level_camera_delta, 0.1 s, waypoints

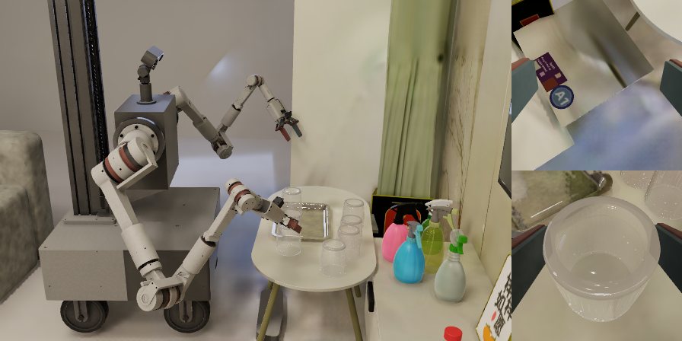R 106 751 1553, 52 64 56, 73 0 -68, 67. L 177 713 2371, 51 74 -44, -65 -1 -76, 78. Base. Camera 867, 0 34 94, 100 0 0

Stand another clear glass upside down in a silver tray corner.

R507503532501501499460 L500500500500500500500 B500500500
